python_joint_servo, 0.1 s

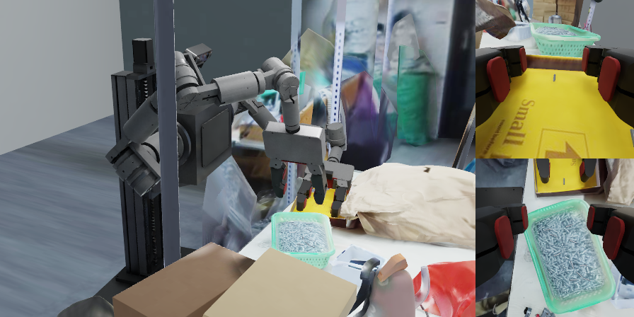R joints 46 87 -30 -59 -20 -78 136, 494 -82 156, 0 45 -89, 100 -3 -1, 106. L joints -117 -55 124 -88 -118 63 76, 523 67 45, 4 -98 -19, -100 -4 3, 106. Torso joints 340. Base. Head 0 30. Camera 887 -1708 884, -33 88 -34, 94 35 0
right.servo_j([0.803, 1.513, -0.517, -1.021, -0.350, -1.355, 2.374])
right.gripper.move(0.106)
left.servo_j([-2.036, -0.967, 2.164, -1.536, -2.058, 1.097, 1.320])
left.gripper.move(0.106)
torso.move(0.340)
base.move(0.000, 0.000, 0.000)
head.move(0.000, 0.524)

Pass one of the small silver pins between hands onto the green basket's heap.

left.servo_j([-2.038, -0.992, 2.148, -1.491, -2.066, 1.133, 1.370])
left.gripper.move(0.105)
